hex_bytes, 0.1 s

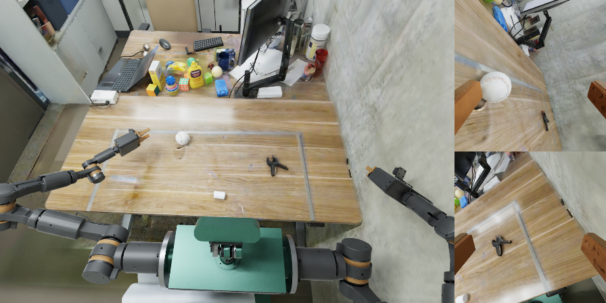R 487 726 340, 2 64 77, 84 40 -36, 72. L -397 928 660, 74 13 66, 35 -91 -22, 72. Camera 1099, -1 86 51, 100 2 0

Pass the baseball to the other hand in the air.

8008008008008008000008417E680881C7E285C000
